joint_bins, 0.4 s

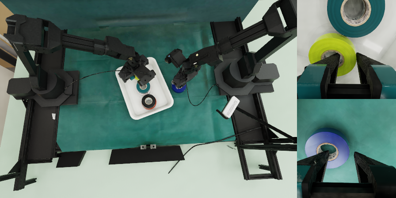R joints 2 0 47 0 42 53, -8 -200 33, 0 3 -100, 61 -79 -2, 42. L joints 4 22 9 0 58 56, 35 43 45, 0 -2 -100, -62 79 -1, 26. Camera -315 -11 807, 28 -1 -96, -6 -100 -1

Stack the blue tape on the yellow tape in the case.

128 135 128 128 124 128 158 128 132 129 128 124 128 0
